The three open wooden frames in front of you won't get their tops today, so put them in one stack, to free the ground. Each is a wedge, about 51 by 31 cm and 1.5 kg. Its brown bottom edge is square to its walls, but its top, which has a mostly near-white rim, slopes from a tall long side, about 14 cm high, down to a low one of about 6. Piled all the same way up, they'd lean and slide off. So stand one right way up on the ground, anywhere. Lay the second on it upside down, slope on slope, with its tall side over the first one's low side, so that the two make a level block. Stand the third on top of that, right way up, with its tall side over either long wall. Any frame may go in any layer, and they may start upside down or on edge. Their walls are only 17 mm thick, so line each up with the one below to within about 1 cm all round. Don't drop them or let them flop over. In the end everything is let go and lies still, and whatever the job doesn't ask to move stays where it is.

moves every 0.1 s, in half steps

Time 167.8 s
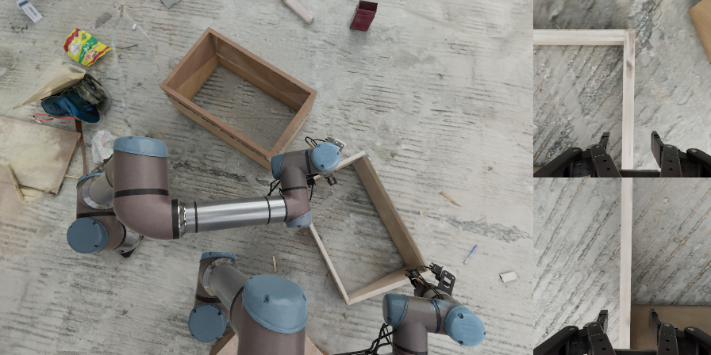C579 R627725200522597510459500591053 L556732301523597510459500591054

hold
L498498500
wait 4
L498496502
hold
hold
hold
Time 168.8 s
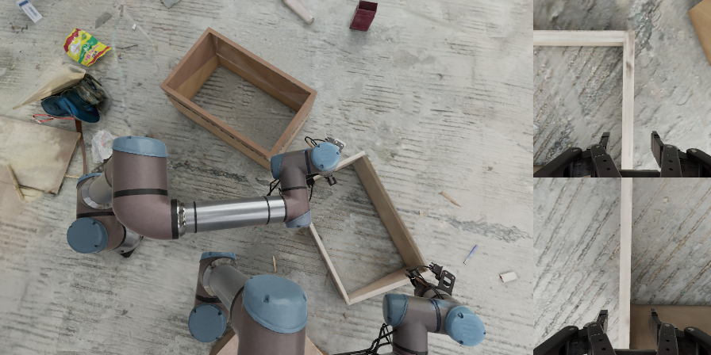C579 R627725200522597510459500591053 L556731302523597510459500591054

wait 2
R502518500 L505518503
R506536499 L511536502498500502500
R512558500 L515558505
R517578503 L520578506
R517582505498500500492 L520582506500500500492
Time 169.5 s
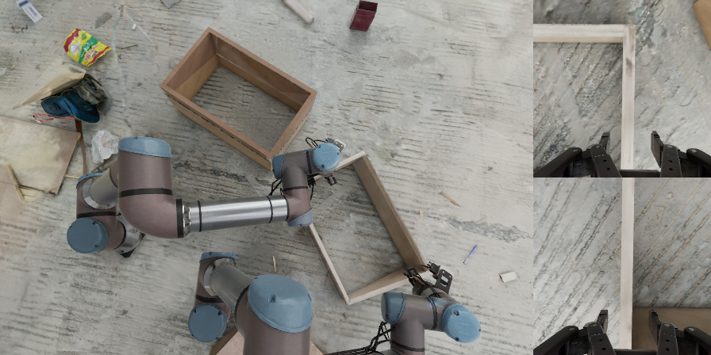C579 R629730200522597510459500591053 L557736302522597510459500591054

R518584507498500500492 L520582506500500500492
R516574507498500500482 L517572505500500500482
R513566505498500500482 L515564505500500500482
R509546504500500500482 L511546504500500500477
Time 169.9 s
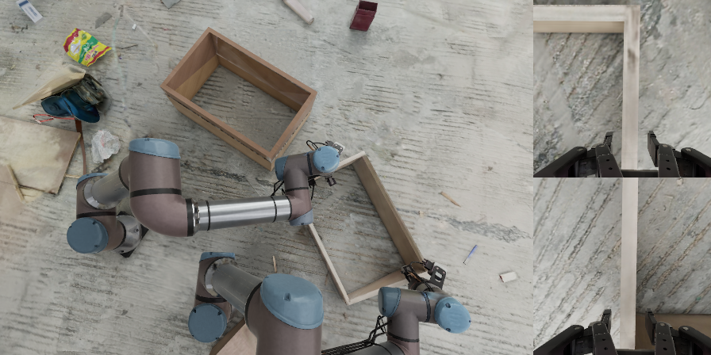C579 R631738201522597510459500591040 L559745303522597510459500591044

R505530503500500500482 L507530503500500500482
R502518502500500500485 L504518501500500500481
R500510500500500500486 L502510500500500500486
R500504500500500500488 L502504500500500500485
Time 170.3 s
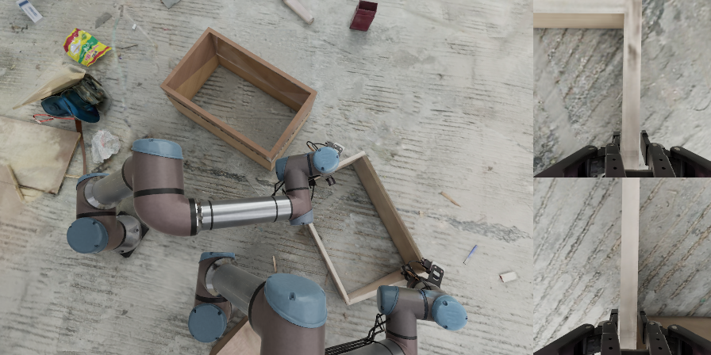C579 R631741201523597510459500591024 L560747303523597510459500591027

R500502500500500500489 L500502500500500500490
R498500500500500500478 L500500498500500500475
R498498500500500500478 L498498500500500502478
R498498500500500500482 L498498500500500502480
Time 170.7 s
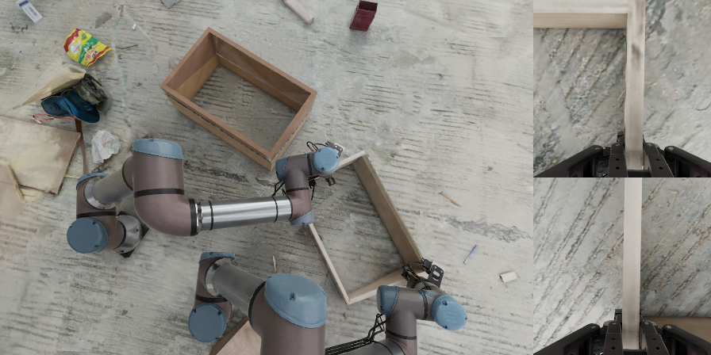C579 R631741201523597509459501591017 L560747303523597510459501591018

R498498500500500500482 L498498502500500502483
R498498500500500500482 L498498502500500500483
L500500502500500500483
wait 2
R498480502 L498482502
R499464504 L496464503
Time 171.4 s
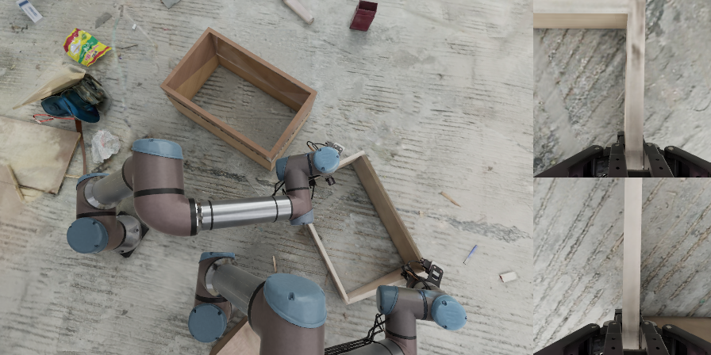C579 R630740201522597510459500591017 L560747303522597510459500591018

R494434511 L489434508
R493408518500498500490 L484406513500498500490
R486378531 L470374525500496498490
R479356545500494500490 L460354533
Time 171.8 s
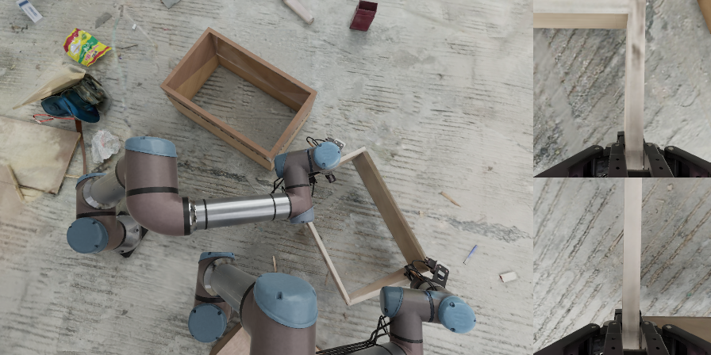C579 R629731203522597510459500591017 L558738305522597510458500591018

R471340555500494498490 L449338541502494498490
R466330562500492498490 L440326545502494498490
R463324567500492498490 L436320548502492500490
R461320569500492498490 L433318551500492500490
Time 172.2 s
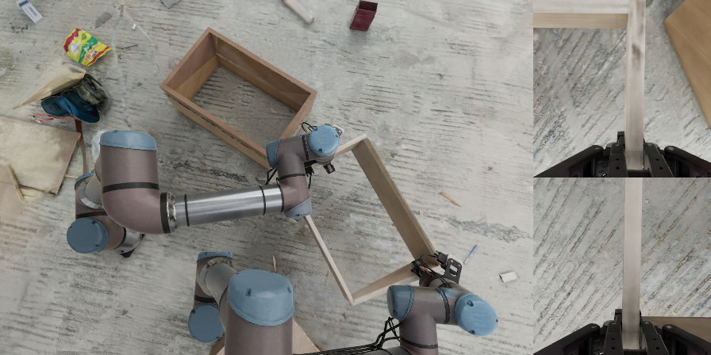C579 R625712211522597510456500590017 L551718310522597511456500590018

R458320574500492498490 L431318553500492500490
R457322576500492498490 L428320556500492500490
R445350597500490498490 L410346568500490498490
R432376616500488498490 L392374582500488498490
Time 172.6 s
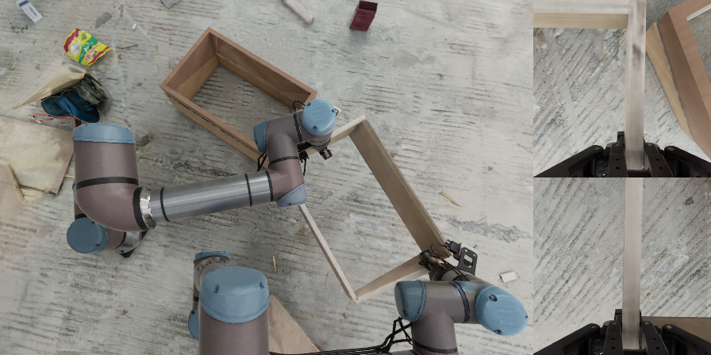C579 R620691220522597511453500588017 L542698317521597511452500588018

R420414637502486498490 L373410596502486498490
R411444651502486500490 L358440605500486498490
R407464660502484500490 L351464611500484498490
R404478665500484500490 L348476613500484498490
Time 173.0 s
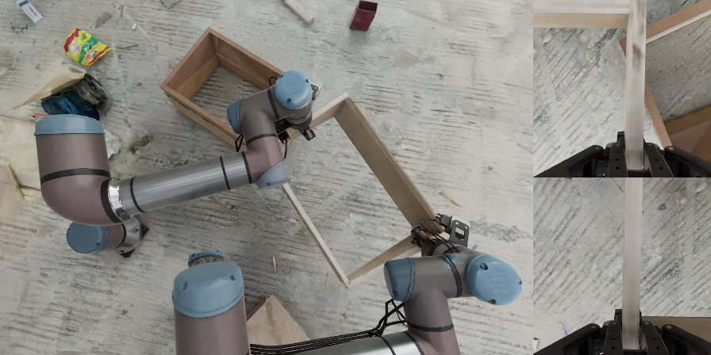C579 R610683238521597513448500585017 L526690330521597513447500585018

R400486668500484500490 L348486613500484498490
R400492668500484498490 L348490613502484500490
R400494668500484498490 L348492613502484500490
R400496668502482498490 L350494613502484500490
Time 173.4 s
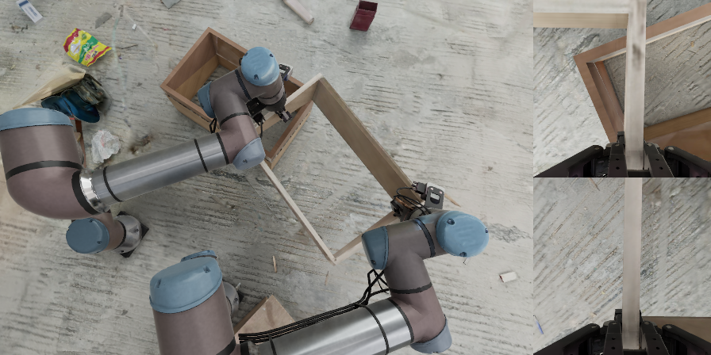C579 R598682258520597514442500581017 L508689344520597514441500581018

R401496670502482498490 L350494613502484498490
R399498670502482498490 L351496611502484498490
R399498670500482498490 L351496611500484498490
R399500670500484500490 L353496610500484498490
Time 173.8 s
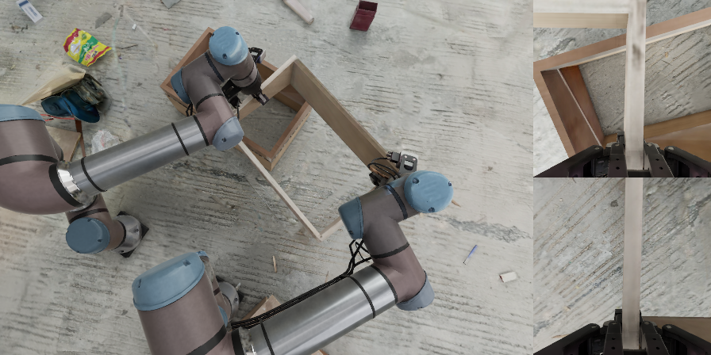C579 R585682278520597516436500577017 L490689358519597516436500577018

R401500670500484500490 L355496608500484498490
R401500670500484500490 L357496607500484498490
R399500670502484500490 L357496607502484498490
R399498670502484500490 L357496607502484500490
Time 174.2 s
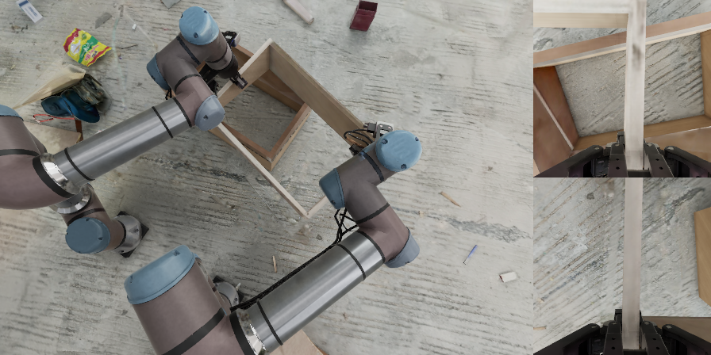C579 R573682298519597517431500572017 L473689371519597518431500572018

R399498670502484498490 L359496607502484500490
R399498670502484498490 L358496605502484500490
R399498670500484498490 L360498605500484500490
R397500671500484500490 L360496605500484498490
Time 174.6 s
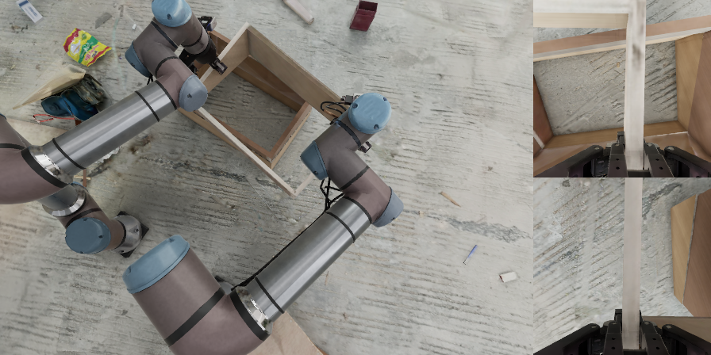C579 R561682318518597519426500568017 L456689384517597519426500567018

R397500671500484500490 L362496604500484498490
R396500669502484500490 L364498604500484498490
R398502666502484500490 L368500603500484498490
R399500664502484500490 L370500601502484500490
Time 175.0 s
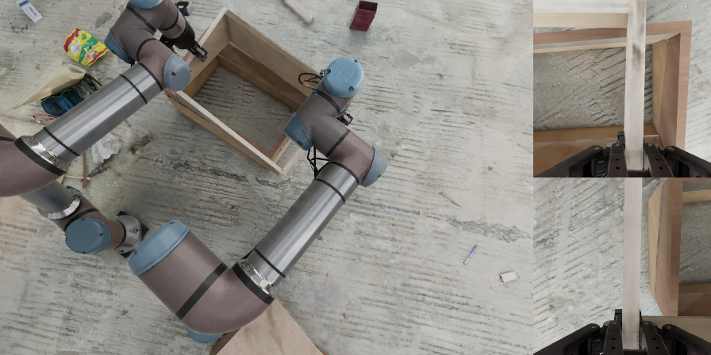C579 R549682338517596520422500563017 L439689397517596520422500562018

R409506650502486500490 L382506590502486500490
R416510636500486500490 L394510581500488500490
R433520608500490498490 L417520564500490500490
R448526584500492498490 L437526550500492500490
